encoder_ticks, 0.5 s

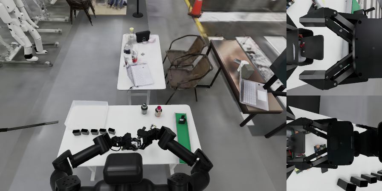R joints -34 -46 53 -112 -11 39 59, 387 -71 139, -5 63 -77, 100 6 -2, 75. L joints -37 36 -70 -97 31 18 -30, 388 -60 107, 6 -85 -52, -100 -7 0, 56. Camera -62 -56 1307, 62 -4 -78, -3 -100 3
1663,1522,2650,771,1919,2487,2721,75,1622,2462,1256,941,2404,2256,1705,56

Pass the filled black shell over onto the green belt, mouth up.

1661,1520,2650,768,1919,2488,2720,72,1622,2462,1256,941,2404,2256,1705,15
